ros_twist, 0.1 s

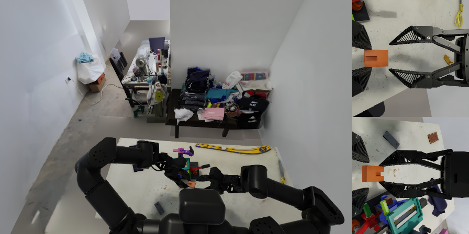R 270 -28 183, 16 71 -69, 96 -27 -5, 44. L 279 16 170, -23 -66 -72, -96 26 6, 30. Camera -62 75 1182, 63 3 -77, 7 -100 1

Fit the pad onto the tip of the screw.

right_twist: {linear: {x: 0.000, y: 0.031, z: -0.026}, angular: {x: 0.00, y: 0.00, z: 0.00}}
right_gripper: {position: 0.044}
left_twist: {linear: {x: 0.000, y: 0.000, z: 0.000}, angular: {x: 0.00, y: 0.00, z: 0.00}}
left_gripper: {position: 0.000}
